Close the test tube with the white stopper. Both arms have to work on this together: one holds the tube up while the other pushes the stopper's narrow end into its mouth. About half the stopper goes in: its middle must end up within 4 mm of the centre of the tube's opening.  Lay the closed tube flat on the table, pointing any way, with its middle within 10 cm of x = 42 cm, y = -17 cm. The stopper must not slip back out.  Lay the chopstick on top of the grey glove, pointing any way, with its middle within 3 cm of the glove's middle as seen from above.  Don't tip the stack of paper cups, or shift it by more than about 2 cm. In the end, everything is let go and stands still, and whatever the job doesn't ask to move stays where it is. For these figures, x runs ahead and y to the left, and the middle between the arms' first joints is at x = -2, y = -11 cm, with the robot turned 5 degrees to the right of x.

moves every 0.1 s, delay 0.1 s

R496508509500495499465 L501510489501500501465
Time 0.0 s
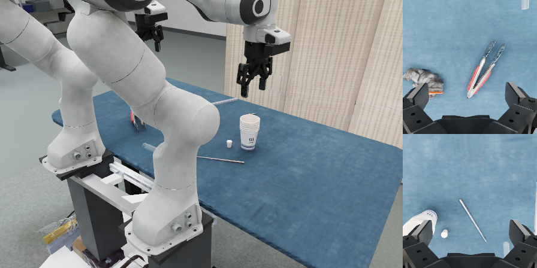C530 R541597483499600498430498428085e460509400 L448592572502600504433504426085e367511482

R492517518500491498465 L502519477501499502465
R491519520500490498468 L503522474501499502466
R488527524499487498484 L503528466502498502480
R488532525498486499500 L502530461502497502495
R488535527498484498500 L502531458503496501500
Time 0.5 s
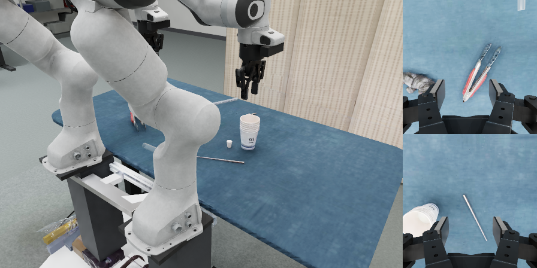C530 R538601490502600498439500421050e463508402 L450598565497600505433502426050e366511481

R487537529498484498500 L501533456503496501500
R487537530498483498500 L500533456503496501500
R487536529498483498500 L500533457503497501500
R488536528498483498500 L500533458503497501500
R488536528498483497500 L500533458503496501500
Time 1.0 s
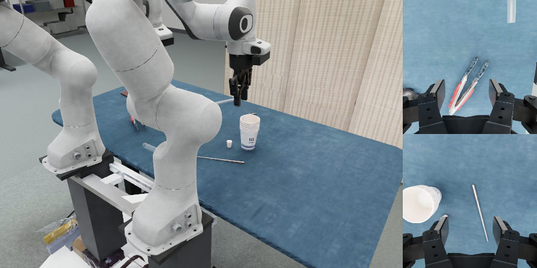C530 R533612501505600498455501411050e469505409 L452610551493599507434501425050e363514478

R489536527498483497500 L499533459503496501500
R489536527498483497500 L499533460503496501500
R489537527498483497500 L499533460503496501500
R490537527498483496500 L499533461503497502500
R491538526498483496500 L500534462503497502500
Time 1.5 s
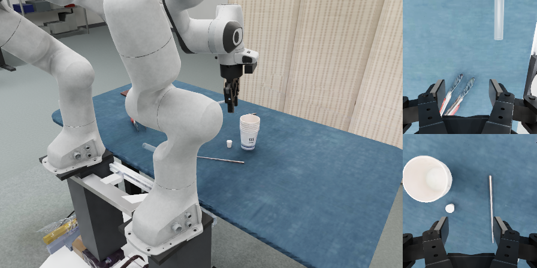C530 R528623511509600499473502404050e476503419 L453621536489599510436501423050e361514478

R493538525497482497500 L500536462502497502500
R494538525497482497500 L501538463501496503500
R497540523498485498500 L501542464500496504500
R498542522498488498500 L502545465500496504500
R499542520498491499500 L502545467499496505500
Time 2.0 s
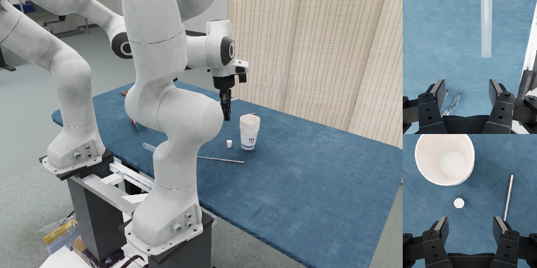C530 R525635519513599500492501400050e483502432 L454632524487598515437504422050e364513480

R500534515499494499500 L500537474498497504500
R502531512 L499535479498496504500
R504527509 L499531484498496504500
R505524507 L499528487499496504500
R505522506 L499526490499496504500e539490508
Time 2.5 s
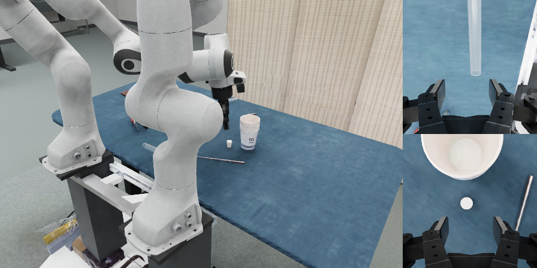C530 R524645522514599500498500400050e490504442 L454643517483597516438502422050e375508485

R505520505 L500522493499497503500
R505518505 L501519494499497503500
R505517505 L502516494499497502500
R505516504 L502515493498497502500
R505516504 L502515493499497502500
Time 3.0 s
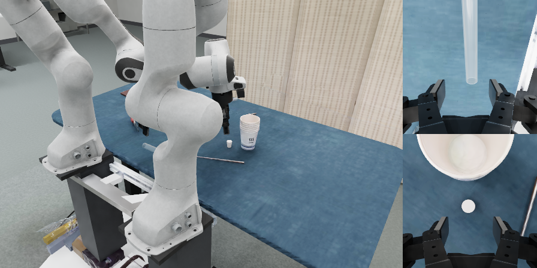C530 R525650523514599500498500400050e493505446 L454648516482597517439502421050e383506486

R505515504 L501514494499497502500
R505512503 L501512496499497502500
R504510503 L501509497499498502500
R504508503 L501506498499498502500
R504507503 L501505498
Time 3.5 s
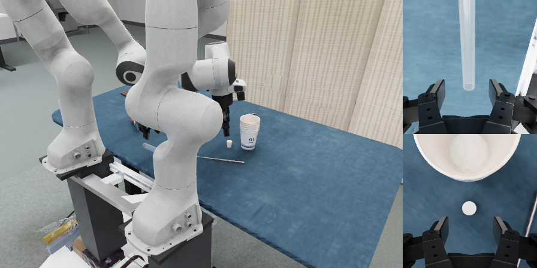C530 R525652523514599500498500400050e494506448 L454651515481597516440501420050e387505487

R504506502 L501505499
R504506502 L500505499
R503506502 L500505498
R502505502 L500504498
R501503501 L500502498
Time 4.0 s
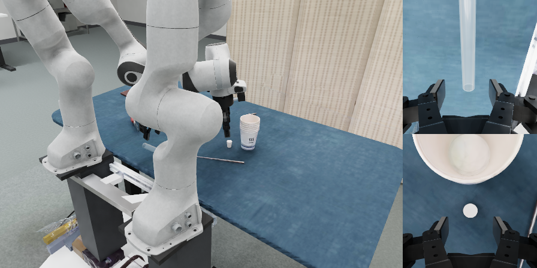C530 R526653523514599500497500400050e495507449 L454652515479597515441500420050e389505488

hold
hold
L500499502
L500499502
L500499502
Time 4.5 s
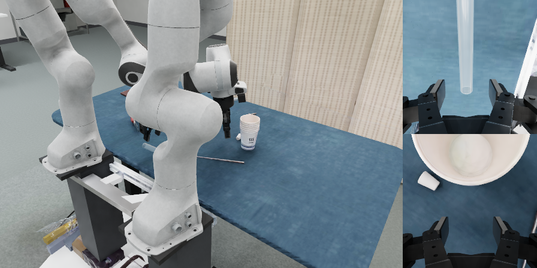C530 R526654524514599500497500400050e496507450 L454652514479597514441499419050e390504489

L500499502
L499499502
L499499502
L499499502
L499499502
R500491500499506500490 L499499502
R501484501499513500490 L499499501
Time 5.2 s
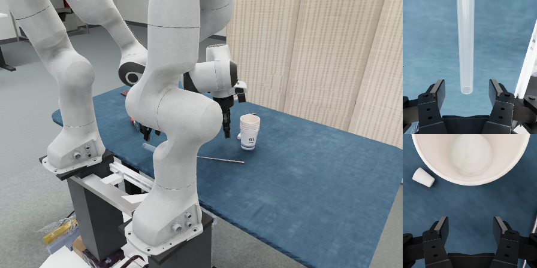C530 R526654524514599500496501400049e496507450 L454652514479597515441499419050e390504489

R502476501498520500491 L499499501
R500471501497524500500
R497476501498518501500
R493484501498511501500
R490493499498506502500
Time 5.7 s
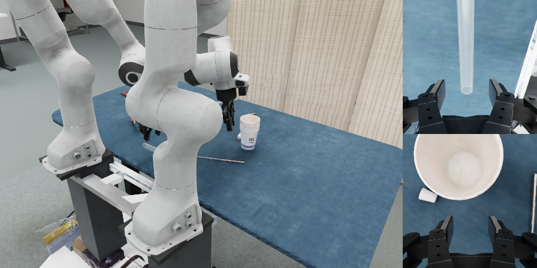C530 R529646525517599497475501403040e494506447 L454652514479597515441499419050e390504489

R489499497498503503500
R489501497498502503500
R489501497498502503500
R491500498498501503500
R494499499
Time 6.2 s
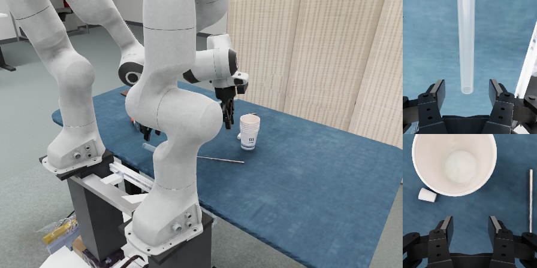C530 R527646524515599495472499404040e493505446 L454652515479597515441500419050e390505489

R498499500
R501498500
R502498500
R502498500
R502499500
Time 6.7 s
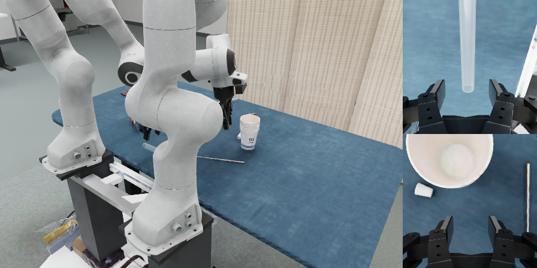C530 R526646524514599494472498404040e492505446 L454652515479597515441500419050e390505489

R502499500
hold
hold
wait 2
R503487504498507501500
R505472508495513501500
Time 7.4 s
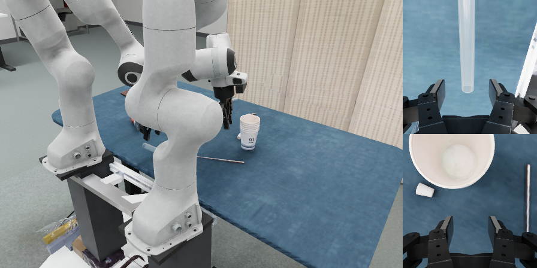C530 R526645524513599494471498404040e492505445 L454652515479597515440500420050e390505489

R505471510496512501500
R507466518495515501500
R506466522494518501500
R504475520494517501500
R509483529493520501500
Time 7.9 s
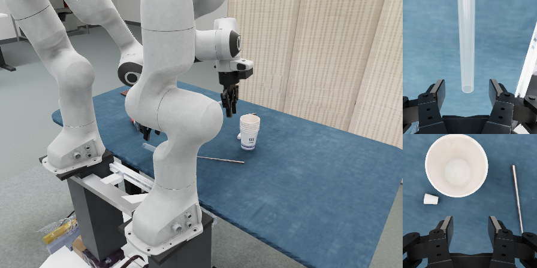C530 R530633527509598485458490410040e491505445 L454652515479597515440500420050e390505489

R513493537492523501500
R510503532493518501500
R513515535493520501500
R515523534493523501500
R515525529494527499500
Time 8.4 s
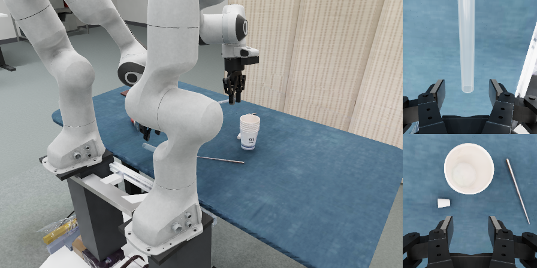C530 R534627537503597476438482424040e497508452 L454652515479597515441500420050e390505489

R514523525496529498500
R511521520497530496500
R508518516497531495500
R507517514497531494500 L502503499
R506517513497531494500 L504507498
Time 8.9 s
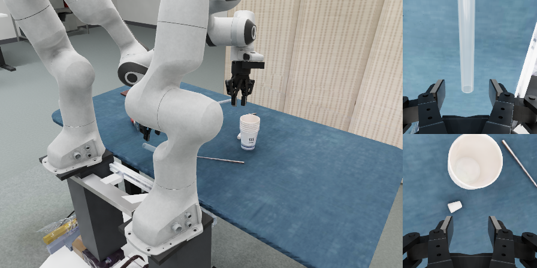C530 R538632542495596473415482450040e503513462 L454652515479597515441500419050e390505489

R507519513498530494500 L506512496
R507521513498530494500 L508517494
R508522512497530494500 L510523493499499501500
R509523513497531494500 L511527492
R509524513498531493500 L511530490496499501500e559497544
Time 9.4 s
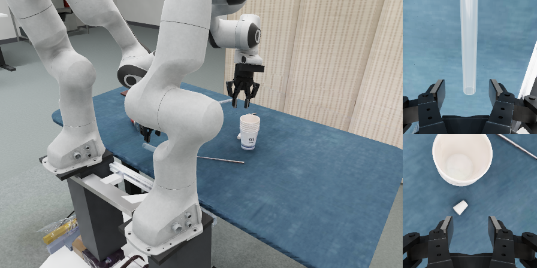C530 R540635545491596473403485480040e505516465 L454654515480596519441504420050e393505490

R509525513498531493500 L512531487494499501500
R508526513498530493500 L513531485493499500500
R508526513499530493500 L513530483492498500500
R508526513499530493500 L514522481491498499500
R509526512499530493500 L514515478489497499500
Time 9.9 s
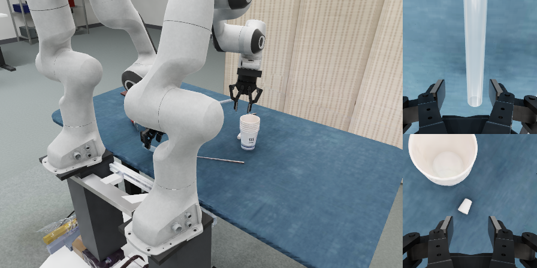C530 R542641547486596475402491519040e507519469 L454664517478595523440506420050e409504503

R508526511499531492500 L514509481490498498500
R508525510499531492500 L513505488494500498500
R507533507499527493500 L512503492496500497500
R506541503499523494500 L512502492496500497500
R504546498499516495500 L510503492496500498500
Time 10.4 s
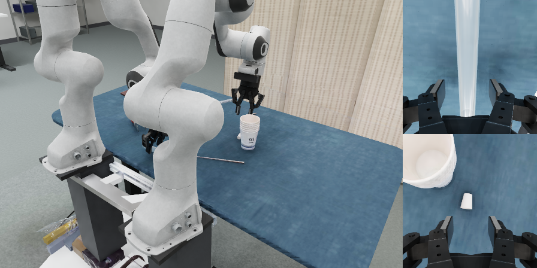C530 R544646548484596478412496547040e508521471 L455665514478596518441502419050e413505512

R501547494499511496500 L506503493496500500500
R499543492499507496500 L503503494497500500500
R497536493499505496500 L500502496
R497529494500504496500
R498524496500504496500
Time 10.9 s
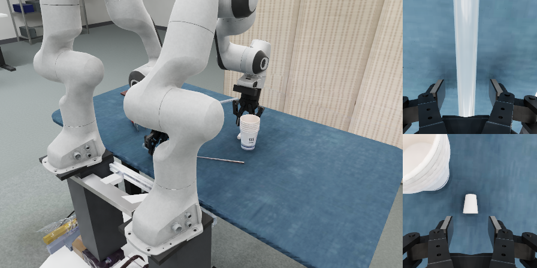C530 R544659546483596478416498554040e511525475 L458666511478597514442499419050e415506517

R499521496500504496500 L500499503
R499520496500504497500 L500498503
R499520497500504497500 L500498503
R499520497500504497500 L500498503
R499521497500503497500 L500498503
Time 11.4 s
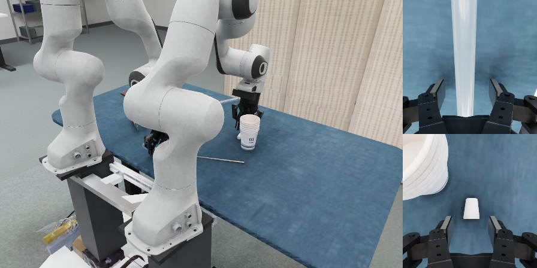C530 R544662544483596478416498555040e511526476 L457666511478597514442499419050e415506517

R499519498500503496500 L500498503
R500516499500503496500 L500498503
R500514499500503496500 L500498503
R500512499500503497500 L500498503
R500512499500503497500 L499499503
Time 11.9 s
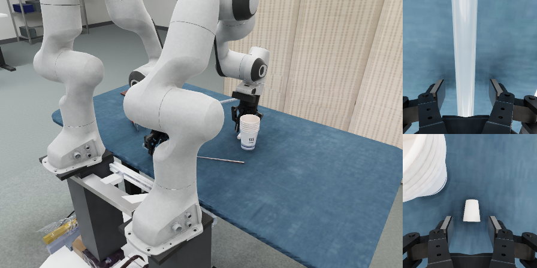C530 R543664544483596478416498555040e511527477 L458666512479597514441499419050e415506517

R500512499500503497500 L499499502
R500511499500503497500 L498500501
R500508499500502498500 L497500499
R500504500 L497501499
L497501499e500500503
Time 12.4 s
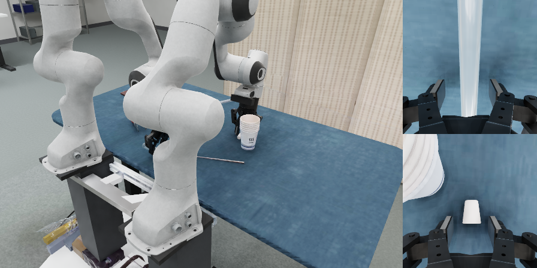C530 R543667544485596479418499557040e511528478 L458666512479597515442500419050e415505516

hold
hold
hold
hold
hold
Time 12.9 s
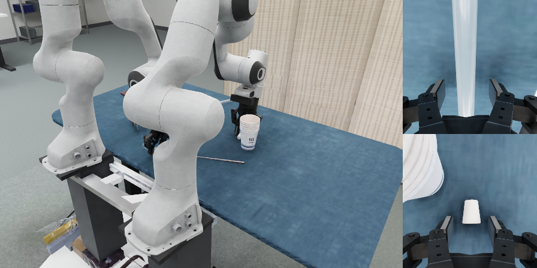C530 R543667544485597479418500558040e511528478 L457666512479597515442500419050e415505516

hold
hold
hold
hold
R501501500500499499460 L500501498499500500460
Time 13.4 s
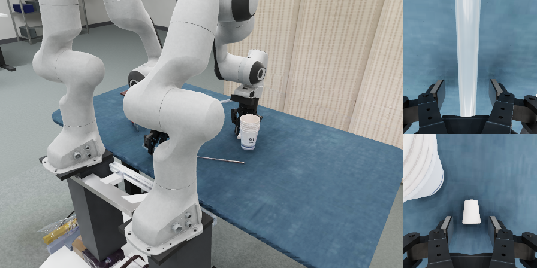C530 R543667544485597479418500558040e511528478 L457666513479597516441500419050e415505516

R501501500500499499460 L500501498499499500460
R500501500500500500463 L500501498499499500460
R498501499500500500478 L500501498499499500466
R499502498499500500481 L500501498499499500479
R499502498499500500481 L500501498499499500480
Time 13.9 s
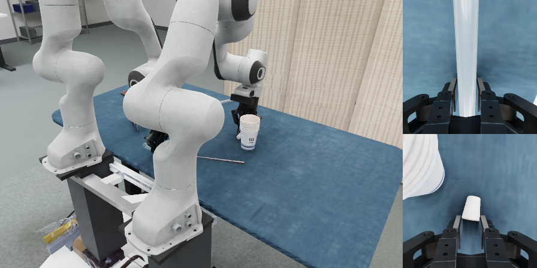C530 R544666544486597479418500557019e511528478 L457666513479597516441500419020e414505515

R499502498499500500481 L500501498499499500480
R499502498 L500501498
R499502498 L500501498
R499502498 L500501497
R499502498 L500501497
R499494500 L502486499499502500490
R499487503 L504471500499504500490
R499486503 L504468503500506500490e448496405
R497475507500500502490 L510455516505515497490e430498395
R496464512501500503490 L516444526510524494490e416502396
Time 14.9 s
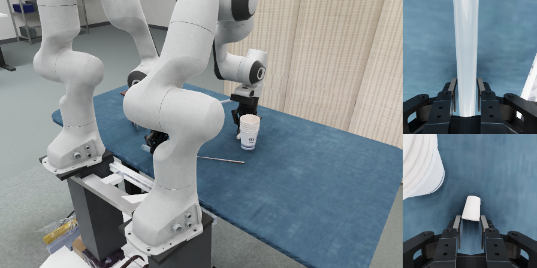C530 R543666544486597479418500557019e510527477 L457663509475597506442490419020e409505507

R493454517503499507490 L521440529512529492490
R490447521505499510490 L521443526511529492490
R488444523507499513490 L519452522507528493490
R487445523509498516490 L517461520504528495490
R488449523509498517490 L519468520502528496490
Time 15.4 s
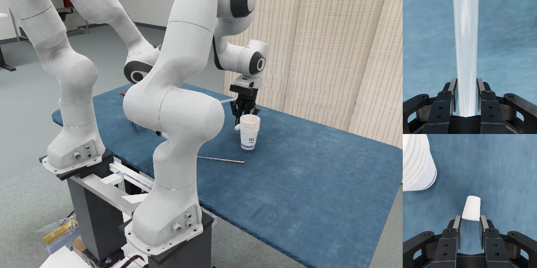C530 R540655550480596482418493557019e510525475 L465647518488597522418503443020e392505487

R489452523509497517490 L522471521502528497490
R490456526510497517490 L529473525502528497490
R489458529510497517490 L535474527503529496490
R491465524508497514490 L529478520502521497490
R493468526508497513490 L532480521502520497490
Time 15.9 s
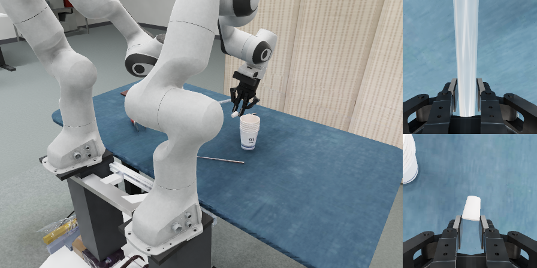C530 R538646556468594489419479555019e511524473 L472641527497597525405505469020e389505487

R493470529508497514490 L536482523501521497490
R493472529508497513490 L535485521501519498490
R495473532509497514490 L538487523499519498490
R496474535509497514490 L542490524499520499490
R496475533509496514490 L541492522498520499490
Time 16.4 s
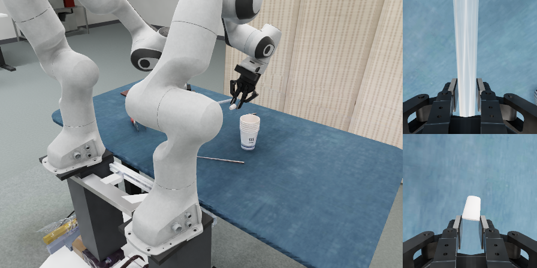C530 R536641563459591493422468553019e514526474 L482636537507595529401509492020e393504491

R497474538509496515490 L544492523498522499490
R497473542510496515490 L545492525499524498490
R498475536509497513490 L537493518499519499490
R497475538510497514490 L538493519499520498490
R496474539510496515490 L540492521500523498490
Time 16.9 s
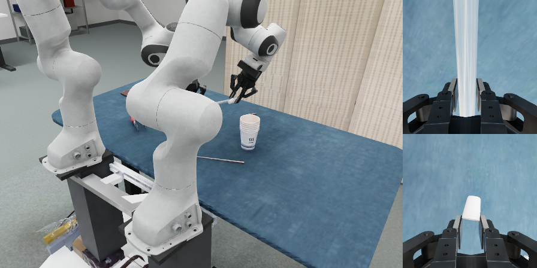C530 R535639573450587497425458551019e518532478 L494635547514595526402511514020e402503501

R497474533509496513490 L534492517500519498490
R496473532510496514490 L537491521500520498490
R495473529511496515490 L538491522501522498490
R495473525511496514490 L535491518501520498490
R496473519510497513490 L534492518501518498490
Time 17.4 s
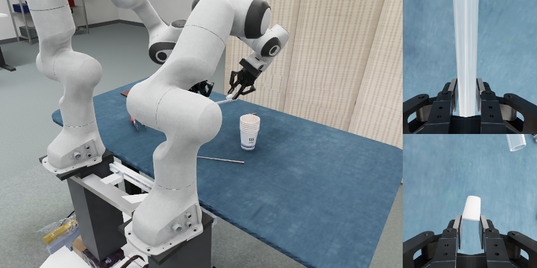C530 R534638581442581501429448548019e521538481 L503634555522595522408512537020e407503511

R496473515510497512490 L531492515501516499490
R495473512510497512490 L530492514501516499490
R495472511510497511490 L527491512501514498490
R495472510509497510490 L525491511501512498490
R496473510508497509490 L521491507501510498490
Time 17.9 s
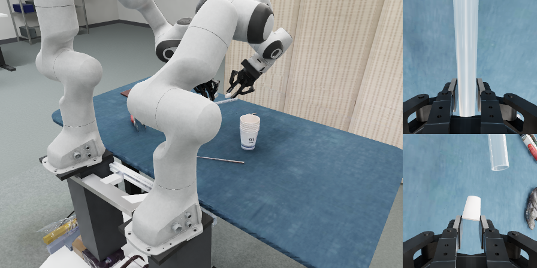C530 R533637582437577504432442546019e523541482 L510633560525595519414513550020e410504518

R494473507509496510490 L517491504501507499490
R493473505510496510490 L514491501500505499490
R493474503510497511490 L512491500501504499490
R492474500510497512490 L511491500501504499490
R492475499509497511490 L511491500501504499490
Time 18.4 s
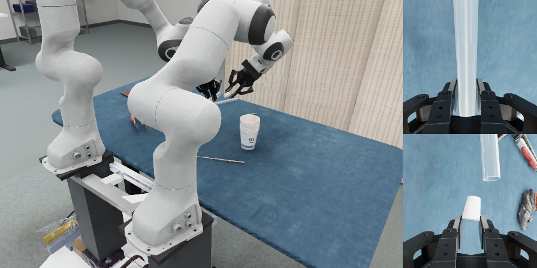C530 R531637583433574505434438543019e524541481 L511633561526595519416513552020e411505520

R493475500508497509490 L510492499500503499490
R495475502508497507490 L507495498
R495474503508498507490 L504498496
R495474504508498507490 L501500496
R496474503507498506490 L500501497
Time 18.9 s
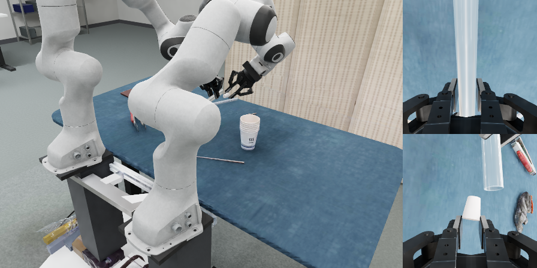C530 R530636582430571507437434541019e525541480 L514631561528594518418514555020e412505519

R498477501506498505490 L499501499
R500482500504499502490 L498501500
R500488500
R499495500
R497501500
